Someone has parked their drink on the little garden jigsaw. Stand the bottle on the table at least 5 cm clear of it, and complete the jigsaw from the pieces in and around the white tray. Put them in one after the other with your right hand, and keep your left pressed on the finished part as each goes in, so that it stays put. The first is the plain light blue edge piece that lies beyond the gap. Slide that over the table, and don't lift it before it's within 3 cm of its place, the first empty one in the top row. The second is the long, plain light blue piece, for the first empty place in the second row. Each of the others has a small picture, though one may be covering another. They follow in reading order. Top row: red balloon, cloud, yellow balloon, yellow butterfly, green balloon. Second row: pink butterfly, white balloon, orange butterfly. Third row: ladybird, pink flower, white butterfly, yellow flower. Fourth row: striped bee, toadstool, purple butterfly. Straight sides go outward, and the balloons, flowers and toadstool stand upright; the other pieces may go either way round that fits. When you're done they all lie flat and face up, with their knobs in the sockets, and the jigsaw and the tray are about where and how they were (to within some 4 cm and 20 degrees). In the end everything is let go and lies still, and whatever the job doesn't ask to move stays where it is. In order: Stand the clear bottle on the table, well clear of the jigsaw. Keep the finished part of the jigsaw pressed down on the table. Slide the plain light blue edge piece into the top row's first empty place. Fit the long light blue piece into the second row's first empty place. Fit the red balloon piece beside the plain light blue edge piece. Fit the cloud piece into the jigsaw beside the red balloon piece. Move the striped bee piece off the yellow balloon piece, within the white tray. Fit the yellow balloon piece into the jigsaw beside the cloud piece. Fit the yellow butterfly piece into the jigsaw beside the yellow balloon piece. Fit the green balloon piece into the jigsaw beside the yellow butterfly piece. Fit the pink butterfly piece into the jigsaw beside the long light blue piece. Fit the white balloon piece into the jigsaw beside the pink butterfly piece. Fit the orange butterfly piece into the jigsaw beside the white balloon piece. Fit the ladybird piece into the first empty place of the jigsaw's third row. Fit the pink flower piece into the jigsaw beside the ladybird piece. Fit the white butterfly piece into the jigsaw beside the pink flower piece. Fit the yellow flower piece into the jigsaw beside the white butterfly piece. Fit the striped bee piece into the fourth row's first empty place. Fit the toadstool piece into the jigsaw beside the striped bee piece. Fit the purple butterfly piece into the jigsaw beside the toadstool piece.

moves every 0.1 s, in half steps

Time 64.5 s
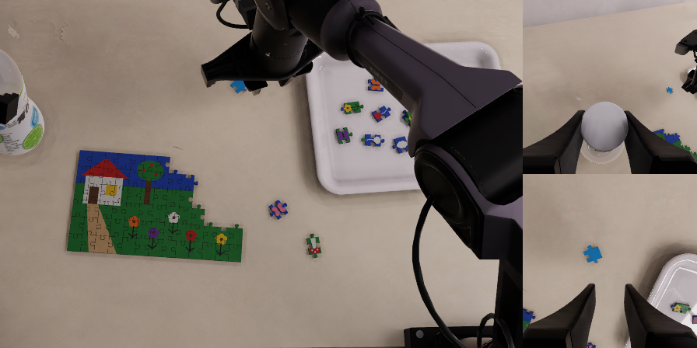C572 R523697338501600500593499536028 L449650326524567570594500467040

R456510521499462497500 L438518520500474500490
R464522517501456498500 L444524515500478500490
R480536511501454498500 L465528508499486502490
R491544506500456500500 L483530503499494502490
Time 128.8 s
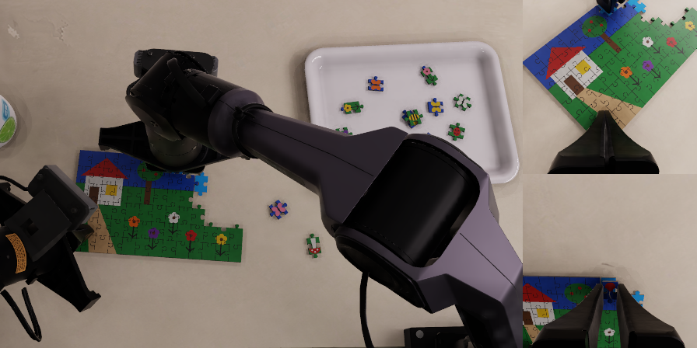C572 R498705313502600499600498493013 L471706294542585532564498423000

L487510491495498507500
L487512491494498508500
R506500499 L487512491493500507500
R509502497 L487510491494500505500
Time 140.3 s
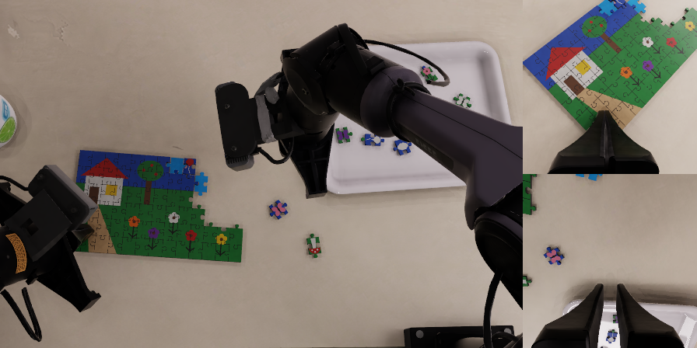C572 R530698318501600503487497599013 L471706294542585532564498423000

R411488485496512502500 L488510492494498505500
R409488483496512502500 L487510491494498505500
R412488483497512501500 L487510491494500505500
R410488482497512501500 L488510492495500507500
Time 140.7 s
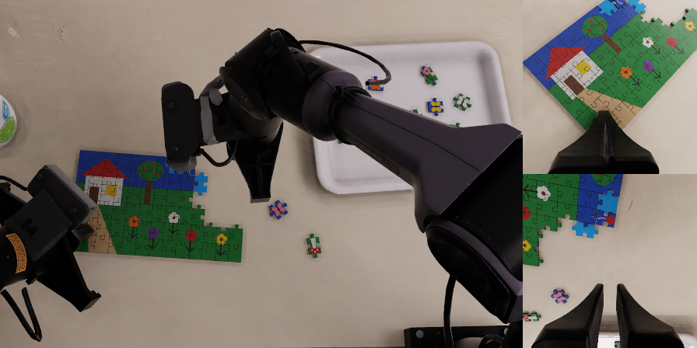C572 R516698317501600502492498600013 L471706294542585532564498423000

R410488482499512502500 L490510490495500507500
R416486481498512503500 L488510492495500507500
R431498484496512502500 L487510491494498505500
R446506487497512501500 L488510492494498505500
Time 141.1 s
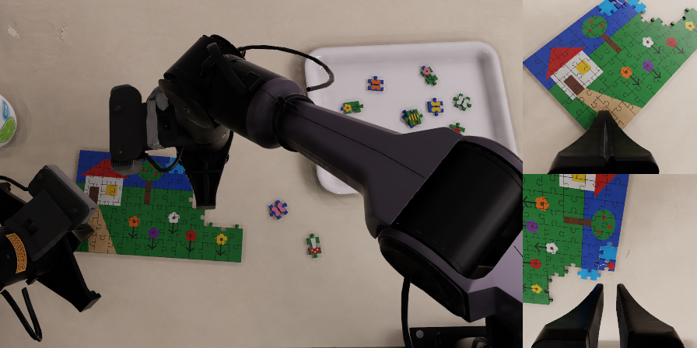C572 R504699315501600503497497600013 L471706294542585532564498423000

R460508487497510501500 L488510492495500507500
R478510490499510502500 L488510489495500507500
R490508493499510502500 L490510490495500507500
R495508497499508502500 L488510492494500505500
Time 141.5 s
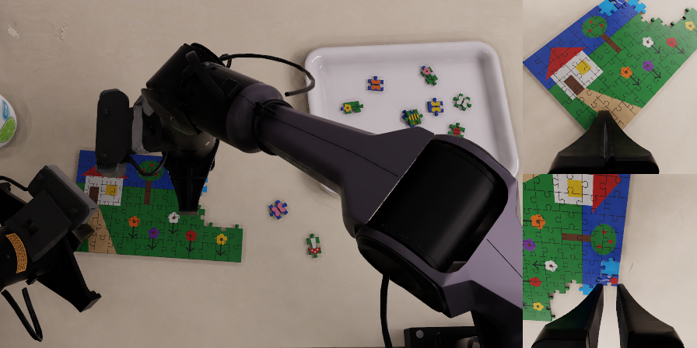C572 R502702314502600502501498600013 L471706294541585532564498423000

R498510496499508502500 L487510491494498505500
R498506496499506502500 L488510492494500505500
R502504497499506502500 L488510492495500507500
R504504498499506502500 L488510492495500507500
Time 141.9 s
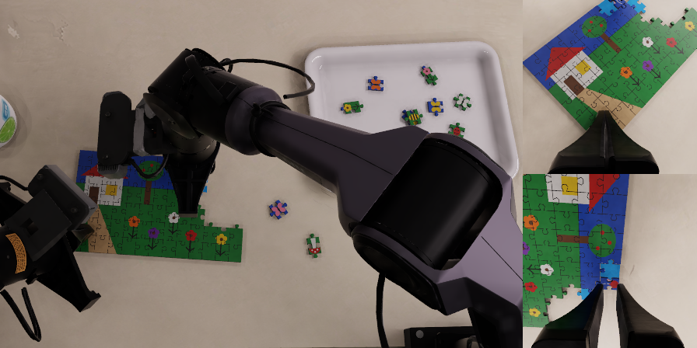C572 R502704314502600502503498600013 L471706294542585532564498423000

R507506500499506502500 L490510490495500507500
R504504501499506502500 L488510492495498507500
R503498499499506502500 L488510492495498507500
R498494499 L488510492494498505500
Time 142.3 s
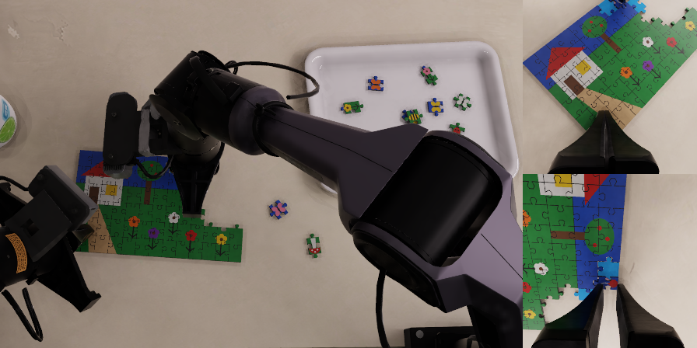C572 R503706314502600502504498600013 L471706294541585533564498423000

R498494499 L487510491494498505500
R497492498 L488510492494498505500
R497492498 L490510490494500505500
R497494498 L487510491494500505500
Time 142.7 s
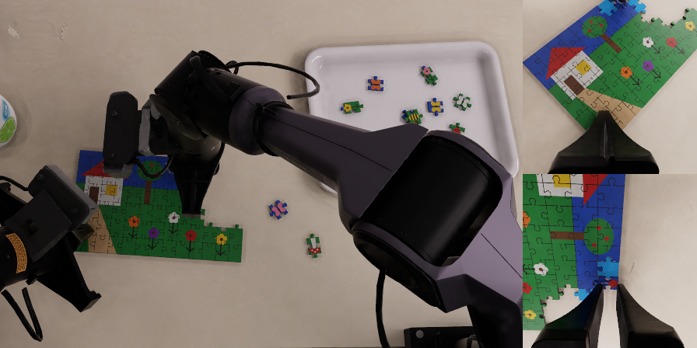C572 R503706314502600502505498600013 L471706294542585532564498423000

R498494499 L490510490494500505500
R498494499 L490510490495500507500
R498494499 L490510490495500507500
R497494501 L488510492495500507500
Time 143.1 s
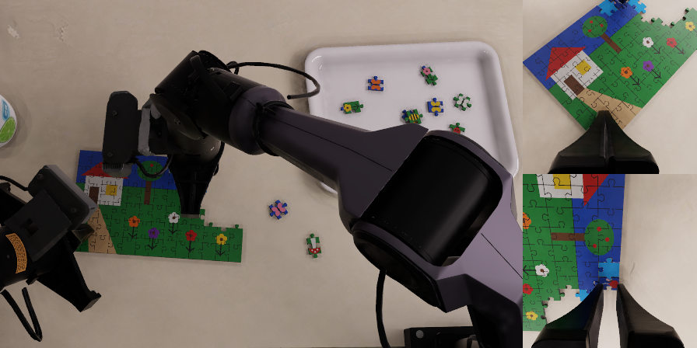C572 R503706314502600501506499600013 L471706294542585532564498423000

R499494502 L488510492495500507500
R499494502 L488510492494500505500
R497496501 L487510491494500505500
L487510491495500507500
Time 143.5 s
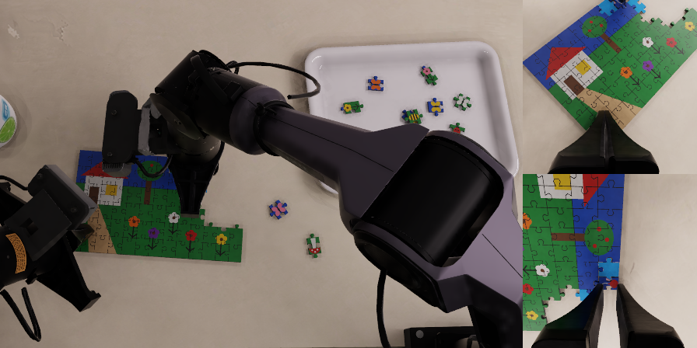C572 R503706314502600501506498600013 L471706294542585532564498423000

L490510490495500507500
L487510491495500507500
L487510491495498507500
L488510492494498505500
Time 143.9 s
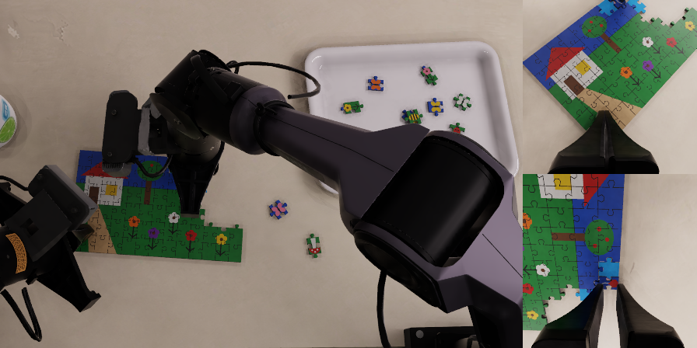C572 R503705314502600501506498600013 L471706294542585532564498423000

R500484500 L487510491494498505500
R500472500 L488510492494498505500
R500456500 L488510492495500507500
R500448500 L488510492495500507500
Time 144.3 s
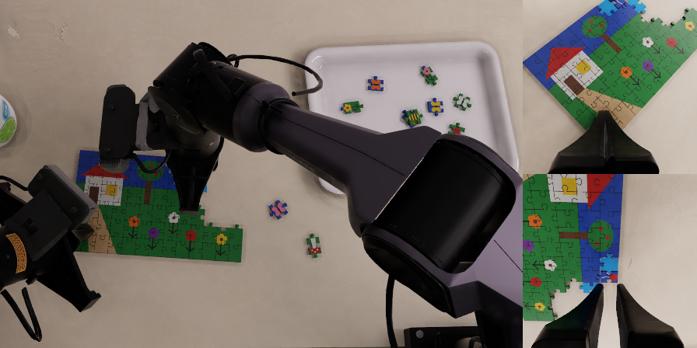C572 R503700314501600502506498600013 L471706294542585532564498423000

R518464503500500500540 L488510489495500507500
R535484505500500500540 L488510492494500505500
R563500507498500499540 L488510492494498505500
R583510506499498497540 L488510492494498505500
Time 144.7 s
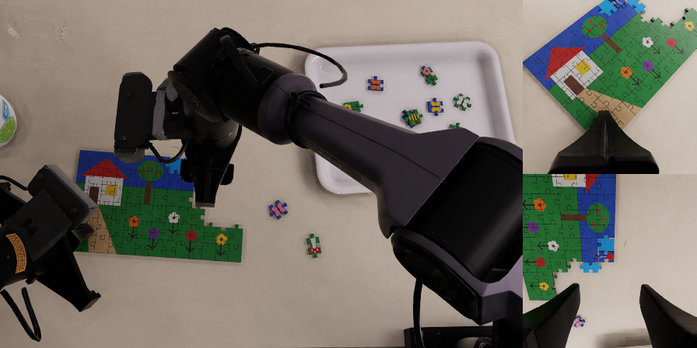C572 R509696315501600501507499600068 L471706294542585532564498423000

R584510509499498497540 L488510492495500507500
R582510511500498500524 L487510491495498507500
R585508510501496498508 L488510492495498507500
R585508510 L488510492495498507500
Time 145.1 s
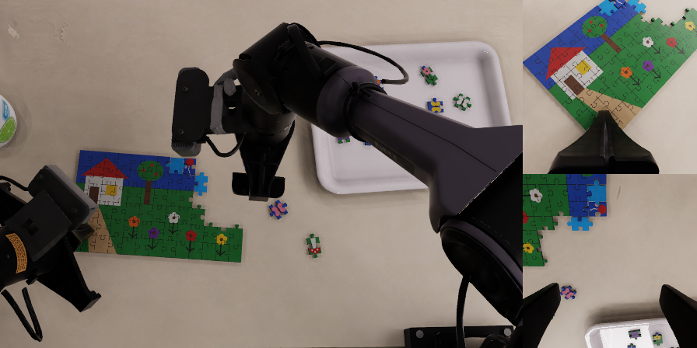C572 R523696317502600500508500600099 L471706294541585532564498423000

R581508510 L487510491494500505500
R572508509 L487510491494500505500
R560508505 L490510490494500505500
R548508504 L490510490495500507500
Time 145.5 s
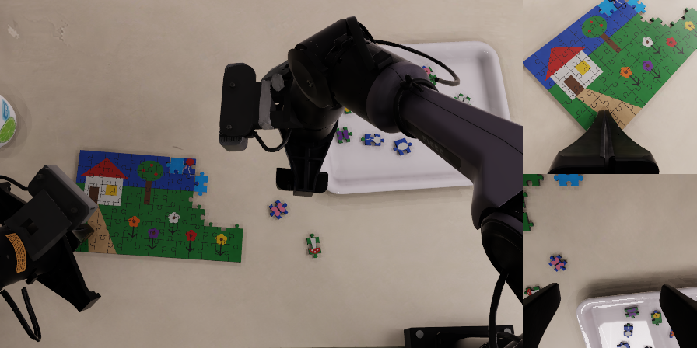C572 R533696318501600500508500600099 L471706294542585532564498423000

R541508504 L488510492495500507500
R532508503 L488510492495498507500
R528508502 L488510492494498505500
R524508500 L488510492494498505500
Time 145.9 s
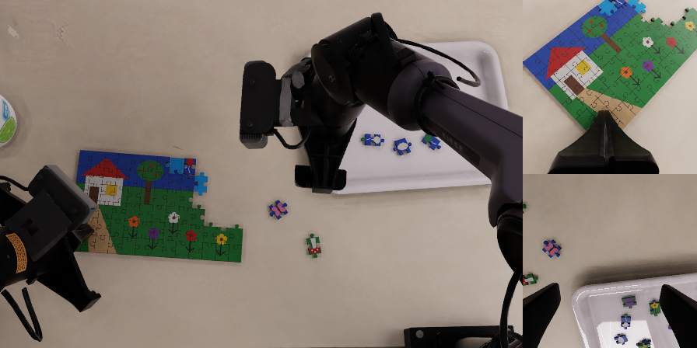C572 R538696319501600500508500600099 L471706294542585532564498423000

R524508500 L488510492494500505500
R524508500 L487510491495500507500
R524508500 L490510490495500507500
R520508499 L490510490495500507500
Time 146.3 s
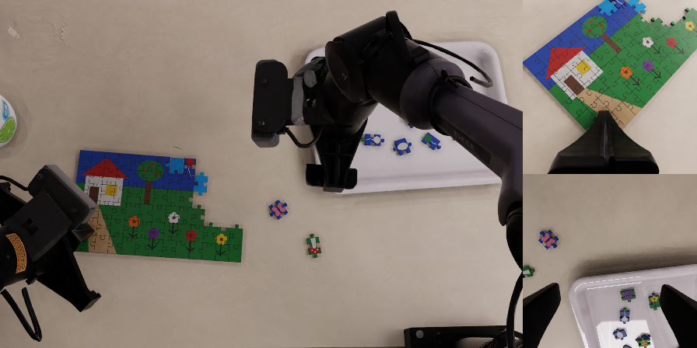C572 R541696319500600500508500600099 L471706294542585532564498423000

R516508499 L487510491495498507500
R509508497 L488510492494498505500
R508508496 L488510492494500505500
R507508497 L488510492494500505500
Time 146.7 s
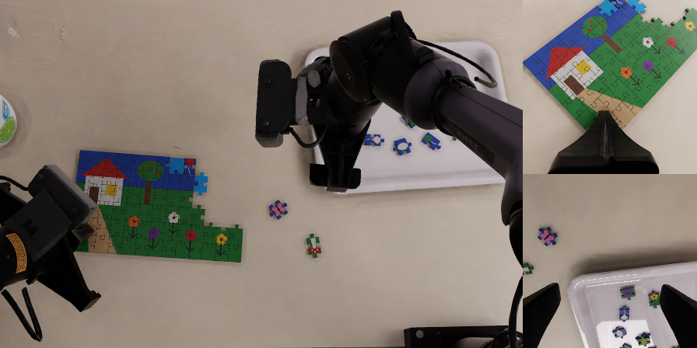C572 R541696319500600500508500600099 L471706294542585532564498423000

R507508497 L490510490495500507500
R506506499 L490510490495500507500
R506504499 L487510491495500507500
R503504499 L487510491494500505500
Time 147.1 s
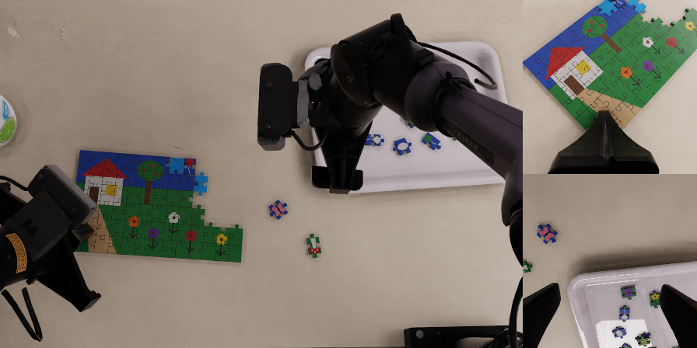C572 R542697319501600501506499600099 L471706294542585532564498423000

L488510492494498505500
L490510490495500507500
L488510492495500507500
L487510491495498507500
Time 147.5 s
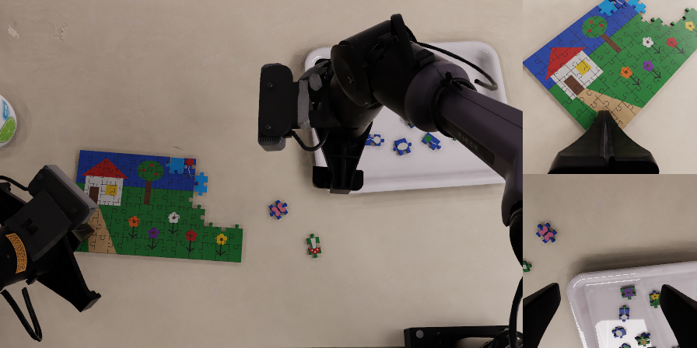C572 R542697319501600501506499600099 L471706294542585532564498423000

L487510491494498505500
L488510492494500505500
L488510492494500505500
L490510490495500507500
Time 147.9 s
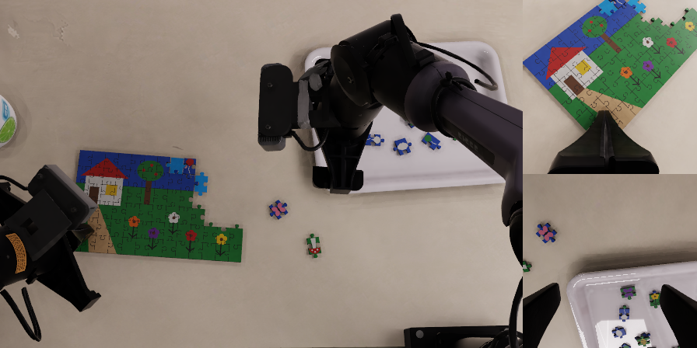C572 R542697319501600501506499600099 L471706294542585532564498423000

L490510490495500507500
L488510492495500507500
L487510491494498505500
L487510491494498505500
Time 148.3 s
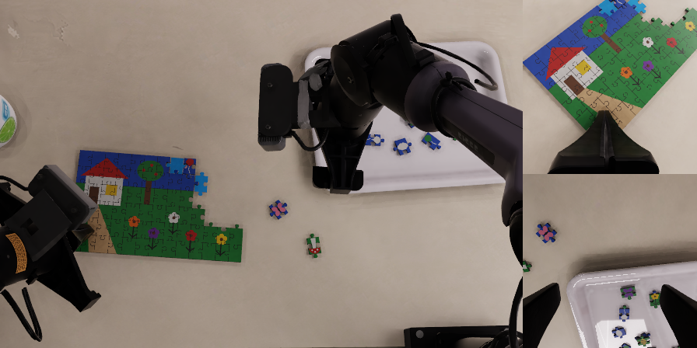C572 R542697319501600501506499600099 L471706294542585532564498423000

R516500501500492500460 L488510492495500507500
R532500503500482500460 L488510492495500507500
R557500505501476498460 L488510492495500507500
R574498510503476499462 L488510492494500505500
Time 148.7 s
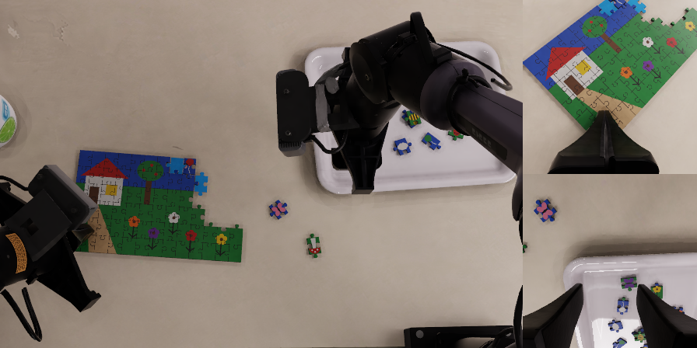C572 R549698319502600499498501600045 L471706294542585532564498423000

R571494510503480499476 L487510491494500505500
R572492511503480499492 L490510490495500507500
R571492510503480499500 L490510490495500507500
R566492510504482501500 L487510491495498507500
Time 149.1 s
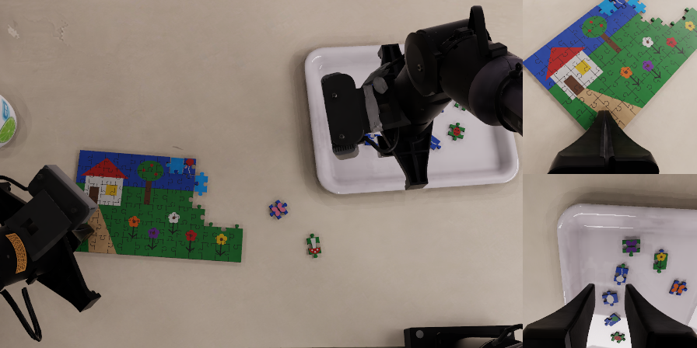C572 R561698320501600500488501599029 L471706294542585532564498423000

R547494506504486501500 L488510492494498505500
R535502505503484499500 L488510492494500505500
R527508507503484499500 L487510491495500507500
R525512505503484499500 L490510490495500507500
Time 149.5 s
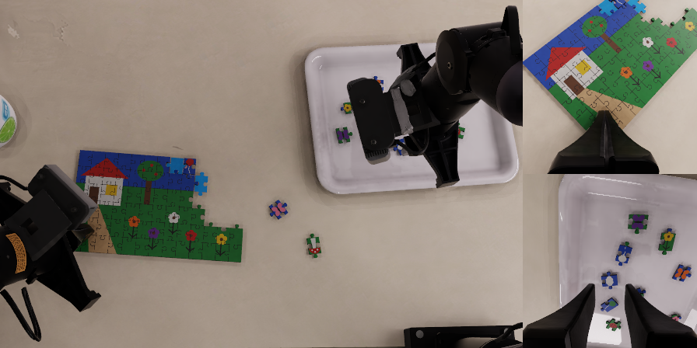C572 R567698321501600501479499598029 L471706294542585532564498423000

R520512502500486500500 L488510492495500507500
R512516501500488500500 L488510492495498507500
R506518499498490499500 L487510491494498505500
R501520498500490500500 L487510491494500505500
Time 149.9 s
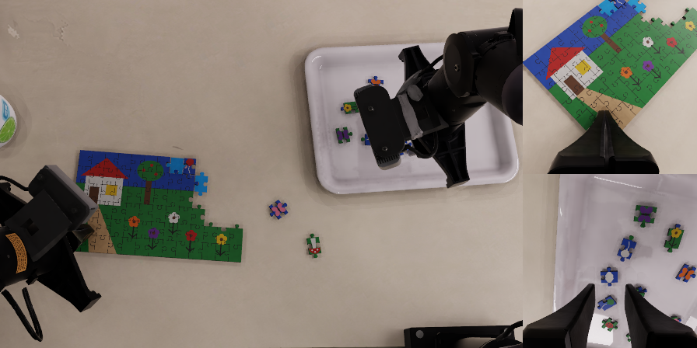C572 R569701322501600502473498596029 L471706294541585532564498423000

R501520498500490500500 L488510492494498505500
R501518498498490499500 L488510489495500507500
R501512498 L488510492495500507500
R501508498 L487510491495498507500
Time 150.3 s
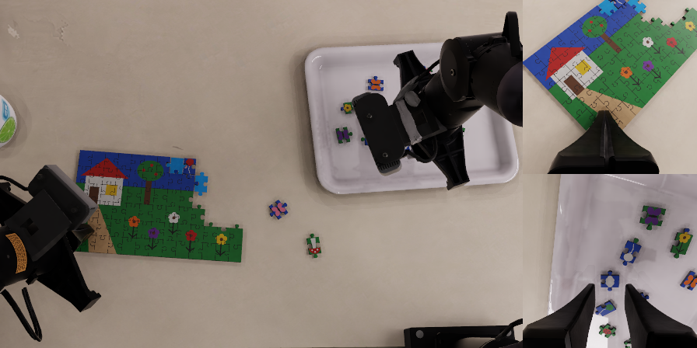C572 R569703322501600502469499595029 L471706294542585532564498423000

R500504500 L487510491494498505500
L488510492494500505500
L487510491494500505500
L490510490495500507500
